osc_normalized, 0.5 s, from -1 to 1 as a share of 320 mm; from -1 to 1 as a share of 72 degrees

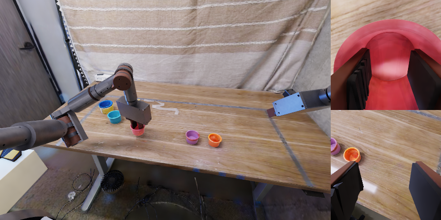R 668 -180 248, 54 34 -77, 54 -84 0, 42. L 621 339 63, 8 -2 -100, -17 -99 1, 32. Base. Head 20 36. Camera 144 26 558, 76 28 -58, 34 -94 0

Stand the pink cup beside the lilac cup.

[0.000, 0.000, 0.000, 0.000, 0.000, 0.000, -0.13, 0.119, -0.424, -0.052, 0.003, -0.005, -0.182, -1.00, 0.000, 0.000, -0.004, 0.000, 0.000]
